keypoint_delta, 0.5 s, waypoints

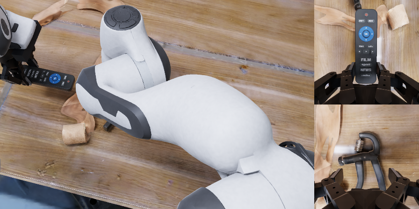R -89 982 474, -7 100 -2, 97 7 -22, 85. L -313 918 510, 17 99 -4, -23 0 -97, 39. Camera 1043, 0 91 42, 100 0 0

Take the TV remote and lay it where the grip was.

R545457485488487544431498430 L499500500510500538492500463
